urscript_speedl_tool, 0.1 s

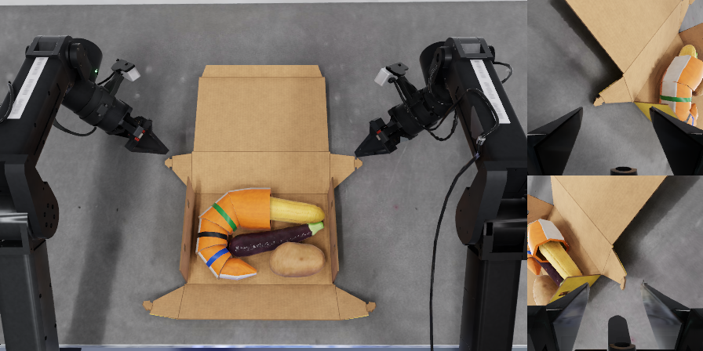R 178 770 449, -62 77 -12, 57 55 60, 56. L -206 770 460, 61 78 -11, 56 -53 -64, 75. Camera 848, -1 89 46, 100 1 0

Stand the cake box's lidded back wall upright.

speedl(in_tool([0.005, -0.001, 0.006, -0.01, 0.00, -0.02]), a=5) # right
rq_move(89) # right
speedl(in_tool([-0.003, -0.003, 0.002, 0.00, 0.00, 0.00]), a=5) # left
rq_move(36) # left
